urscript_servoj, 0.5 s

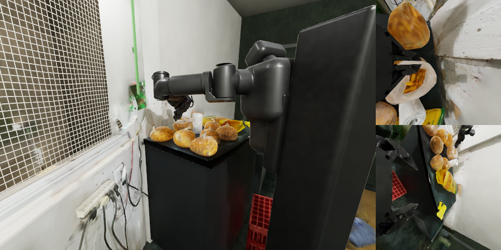R joints 25 -22 -74 -152 -6 72 88, 267 -442 255, 77 29 -57, 36 -93 1, 103. L joints 91 123 86 -95 130 9 58, 639 308 145, 64 15 -75, 37 -92 14, 10. Camera -599 519 416, 94 -23 -25, -24 -97 0
servoj([0.4363, -0.3848, -1.2996, -2.6583, -0.0978, 1.2588, 1.5397]) # right
rq_move(0) # right
servoj([1.5928, 2.1504, 1.4946, -1.6570, 2.2705, 0.1611, 1.0071]) # left
rq_move(229) # left

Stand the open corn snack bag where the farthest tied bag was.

servoj([1.5936, 2.2276, 1.4792, -1.5221, 2.2807, 0.1658, 0.9784]) # left
rq_move(240) # left
